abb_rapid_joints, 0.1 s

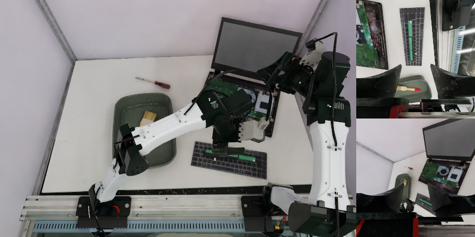R joints -10 63 77 -36 -30 25, 322 -263 373, 88 35 -31, 13 -82 -56, 71. L joints -66 127 133 -74 13 32, 176 -140 187, -6 -43 -90, -98 18 -2, 85. Camera -181 -3 958, 51 3 -86, 0 -100 -3
T_ROB_R: MoveAbsJ [-10.5,63.4,77.5,-35.7,-30.3,24.7], vmax, fine, tool0;
T_ROB_R: g_MoveTo 71.1;
T_ROB_L: MoveAbsJ [-65.9,127.4,132.9,-73.8,13.4,32.0], vmax, fine, tool0;
T_ROB_L: g_MoveTo 85.2;

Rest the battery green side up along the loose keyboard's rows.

T_ROB_R: g_MoveTo 72.4;
T_ROB_L: MoveAbsJ [-65.7,128.0,132.3,-72.8,13.7,31.6], vmax, fine, tool0;
T_ROB_L: g_MoveTo 85.8;
